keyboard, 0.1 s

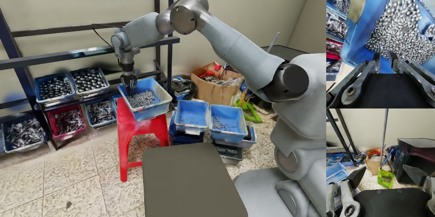R 821 461 971, -41 28 87, 91 0 42, 101. L -176 513 827, -1 100 -1, 88 0 -47, 21. Camera 984, 0 59 81, 100 0 0

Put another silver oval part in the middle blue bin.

L> f3 s1
